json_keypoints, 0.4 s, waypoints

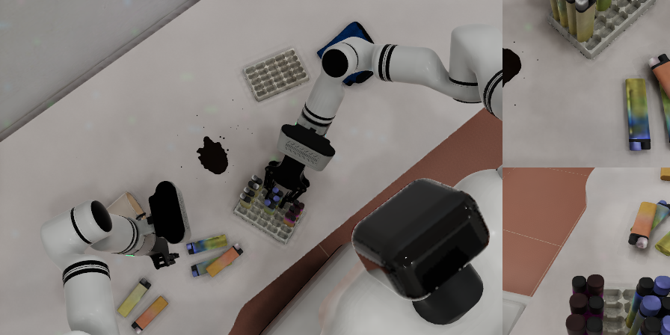R 261 -35 20, -16 63 -76, 97 25 0, 26. L 332 182 61, -13 -22 -97, -87 50 0, 36. Camera 117 178 1203, 18 -18 -97, -70 -71 0
{"right": {"points": [280.8, -109.8, 112.0, 239.0, -40.5, 20.4, 283.6, -28.9, 20.4]}, "left": {"points": [347.8, 208.8, 177.2, 308.4, 196.1, 61.2, 356.5, 168.3, 61.2]}}

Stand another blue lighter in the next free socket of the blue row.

{"right": {"points": [281.1, -109.8, 112.0, 239.0, -40.5, 20.4, 284.1, -28.8, 20.4]}, "left": {"points": [330.0, 193.7, 146.1, 281.7, 165.6, 36.2, 330.4, 137.7, 36.3]}}
